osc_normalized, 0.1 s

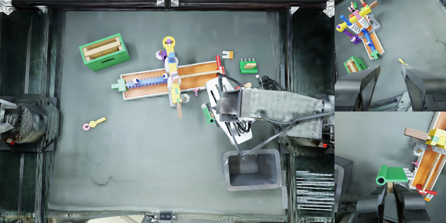R 30 -133 177, 0 -2 -100, 92 40 -1, 8. L 11 308 320, 0 -68 -73, -92 28 -27, 32. Camera -5 -7 717, 7 1 -100, 1 -100 0

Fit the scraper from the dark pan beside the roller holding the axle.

[0.077, 0.034, -0.019, 0.002, 0.000, -0.105, 1.00, 0.000, 0.000, 0.000, 0.000, 0.000, 0.000, 0.00]
